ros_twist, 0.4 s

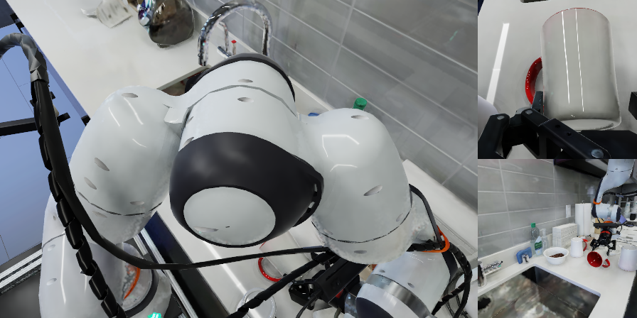R 340 -174 40, -8 79 -61, 99 1 -12, 87. Camera 90 -270 805, 34 47 -82, 81 -59 0

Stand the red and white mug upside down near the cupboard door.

twist: {linear: {x: -0.002, y: 0.011, z: -0.006}, angular: {x: -0.01, y: 0.00, z: 0.00}}
gripper: {position: 0.087}
